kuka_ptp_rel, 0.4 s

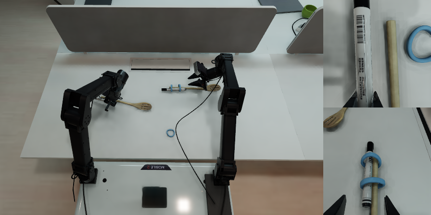R joints -3 151 140 -86 -60 -98, 494 -184 89, -2 86 -50, 100 1 -2, 37. L joints -18 117 86 -58 -23 -91, 384 247 39, 10 35 -93, 96 -29 -1, 15. Camera -154 -35 966, 48 1 -88, 1 -100 0

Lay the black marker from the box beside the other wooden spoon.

R: GRIP(37.4)
L: PTP_REL {A1 -0.07, A2 0.16, A3 0.11, A4 -0.01, A5 -0.02, A6 -0.08}
L: GRIP(0.0)
